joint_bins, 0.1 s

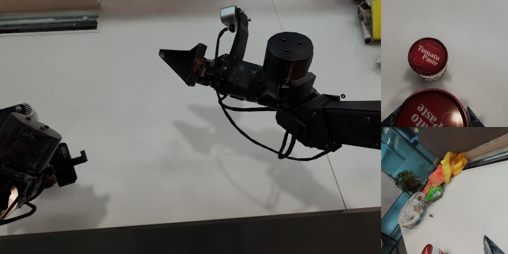R joints 30 91 47 41 -28 44, 364 7 216, 52 85 -6, 56 -39 -73, 87. L joints -38 52 41 -51 -30 -46, 223 239 123, 60 14 -79, 26 -96 3, 52. Camera -42 9 609, 56 -3 -83, -6 -100 0

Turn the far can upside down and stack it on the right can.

128 128 128 128 128 128 254 128 127 128 128 128 128 117
